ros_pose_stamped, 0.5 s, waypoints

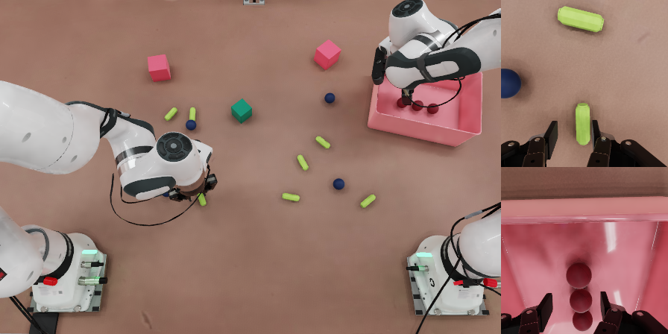R 512 -492 73, -10 -38 -92, 97 -24 -1, 58. L 186 177 38, 1 2 -100, 37 -93 -1, 42. Camera -107 9 1032, 36 1 -93, 1 -100 0
right_pose: {position: {x: 0.5125, y: -0.4919, z: 0.0731}, orientation: {x: 0.771, y: 0.605, z: -0.159, w: 0.121}}
right_gripper: {position: 0.0577}
left_pose: {position: {x: 0.1863, y: 0.1766, z: 0.0378}, orientation: {x: -0.982, y: -0.186, z: -0.008, w: 0.007}}
left_gripper: {position: 0.0421}

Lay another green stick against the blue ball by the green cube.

right_pose: {position: {x: 0.5132, y: -0.4918, z: 0.0736}, orientation: {x: 0.771, y: 0.605, z: -0.159, w: 0.121}}
right_gripper: {position: 0.0583}
left_pose: {position: {x: 0.1866, y: 0.1669, z: 0.0184}, orientation: {x: -0.981, y: -0.194, z: -0.001, w: 0.003}}
left_gripper: {position: 0.0418}
